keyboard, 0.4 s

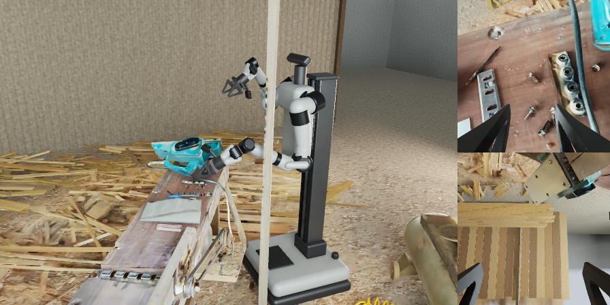R -10 446 2144, -75 60 -26, 34 2 -94, 89. L -126 741 1739, -78 59 19, 33 14 93, 42. Camera 818, 0 34 94, 100 0 0

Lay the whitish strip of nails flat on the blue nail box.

L> a3 r1 s6 q1 l1
